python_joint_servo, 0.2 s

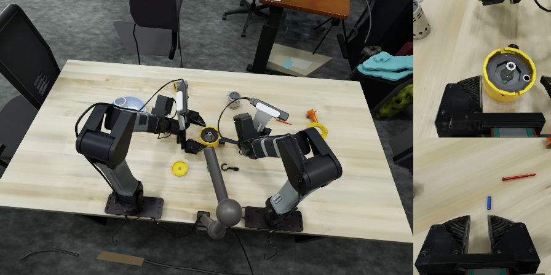R joints 27 93 31 16 43 35, 371 -201 51, 77 -37 -52, -44 -90 0, 27. L joints -13 96 40 -1 54 52, 293 24 64, 13 -86 -49, -99 -15 0, 93. Camera -170 -8 846, 50 3 -87, 9 -100 2
right.servo_j([0.469, 1.624, 0.548, 0.276, 0.747, 0.611])
right.gripper.move(0.027)
left.servo_j([-0.226, 1.674, 0.699, -0.024, 0.948, 0.899])
left.gripper.move(0.093)

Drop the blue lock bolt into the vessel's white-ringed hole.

right.servo_j([0.447, 1.648, 0.549, 0.285, 0.803, 0.643])
right.gripper.move(0.026)
